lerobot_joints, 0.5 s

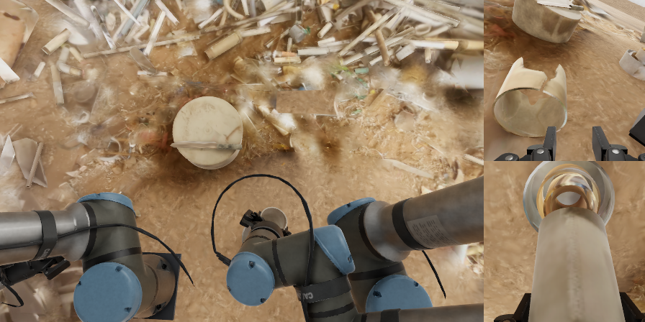R joints 16 -68 -150 -71 70 317, 169 -54 192, 39 -17 -90, 46 89 3, 75. L joints 21 -122 -125 -87 82 -206, 94 511 107, 46 -79 -41, -73 -60 34, 36. Camera 82 7 906, 34 4 -94, 4 -100 -2
{"right_j1.pos": 15.7, "right_j2.pos": -67.7, "right_j3.pos": -150.1, "right_j4.pos": -70.5, "right_j5.pos": 70.4, "right_j6.pos": 317.0, "right_grip.pos": 85, "left_j1.pos": 21.3, "left_j2.pos": -122.1, "left_j3.pos": -124.6, "left_j4.pos": -87.1, "left_j5.pos": 81.5, "left_j6.pos": -206.0, "left_grip.pos": 42}

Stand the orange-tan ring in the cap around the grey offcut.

{"right_j1.pos": 16.1, "right_j2.pos": -70.2, "right_j3.pos": -151.5, "right_j4.pos": -66.9, "right_j5.pos": 70.5, "right_j6.pos": 317.5, "right_grip.pos": 39, "left_j1.pos": 21.3, "left_j2.pos": -122.1, "left_j3.pos": -124.6, "left_j4.pos": -87.1, "left_j5.pos": 81.5, "left_j6.pos": -206.0, "left_grip.pos": 41}
